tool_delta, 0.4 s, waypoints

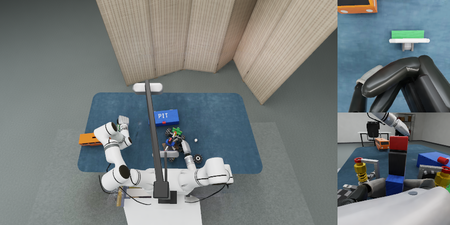R 21 1205 376, -95 15 27, 27 -1 96, 31, tips -1 94 125, -16 121 152, -14 79 81, -30 80 71, -46 83 61. L -386 1212 534, -18 98 -3, -8 2 100, 39, tips 1 87 128, 20 124 149, 18 80 81, 34 81 71, 54 79 71. Camera 1288, -1 88 48, 100 1 0

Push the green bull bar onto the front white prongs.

R498499500500500501469t500499501i500499500l500500500 L536532509498519498506t500500500i500500500r500500500l500500500
